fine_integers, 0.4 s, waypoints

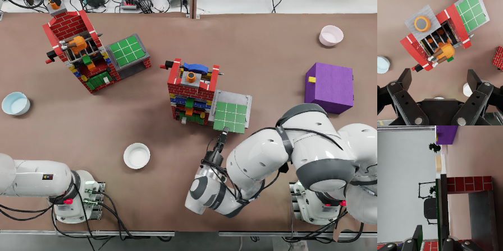R 226 -125 130, 91 -40 -7, -8 1 -100, 30. L 546 501 492, 0 -4 -100, -5 -100 4, 88. Camera -68 31 1063, 32 0 -95, 1 -100 0
22614,-12535,13048,-10465,15664,-14741,3025,54557,50132,49209,30992,-846,36,8752

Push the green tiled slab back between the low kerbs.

20619,-13149,10048,-11563,14536,-13257,2949,54555,50130,49212,30992,-845,37,8760
